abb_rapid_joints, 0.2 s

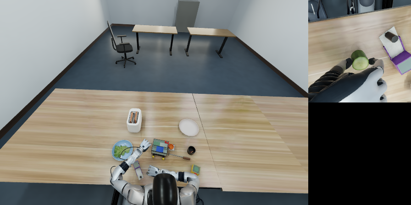R joints -38 -33 80 -16 -70 4 12, 170 69 45, 17 17 -97, 9 98 19, 31, tips 7 76 135, 8 121 135, -5 80 89, -20 82 88, -33 86 82. L joints -34 57 -35 -10 37 0 -21, 344 106 150, 21 -15 -96, 80 -54 26, 30, tips -5 78 132, -6 122 132, 7 81 87, 20 83 85, 34 87 79. Camera -50 65 1147, 68 1 -74, 6 -100 3
T_ROB_R: MoveAbsJ [-38.2,-33.3,80.2,-16.1,-70.0,3.5,12.0], vmax, fine, tool0;
T_ROB_R: g_MoveTo 31.4;
T_ROB_R: Set_thumb [7.4,75.7,134.9];
T_ROB_R: Set_index [8.1,121.4,135.2];
T_ROB_R: Set_middle [-5.3,79.5,89.2];
T_ROB_R: Set_ring [-19.7,81.9,87.6];
T_ROB_R: Set_little [-33.4,85.6,81.9];
T_ROB_L: MoveAbsJ [-34.1,56.9,-34.7,-9.9,36.8,-0.4,-20.7], vmax, fine, tool0;
T_ROB_L: g_MoveTo 30.2;
T_ROB_L: Set_thumb [-4.6,77.5,132.4];
T_ROB_L: Set_index [-6.2,122.1,132.1];
T_ROB_L: Set_middle [6.8,81.0,87.0];
T_ROB_L: Set_ring [20.2,82.7,84.8];
T_ROB_L: Set_little [34.1,87.2,78.7];

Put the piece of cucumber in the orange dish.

T_ROB_R: MoveAbsJ [-38.2,-42.5,74.5,-28.2,-65.0,5.7,17.9], vmax, fine, tool0;
T_ROB_R: g_MoveTo 15.3;
T_ROB_R: Set_thumb [7.4,75.6,135.0];
T_ROB_R: Set_index [7.9,120.6,135.1];
T_ROB_R: Set_ring [-19.7,81.9,87.7];
T_ROB_L: g_MoveTo 33.0;
T_ROB_L: Set_thumb [-4.5,77.9,132.2];
T_ROB_L: Set_index [-6.0,121.5,132.1];
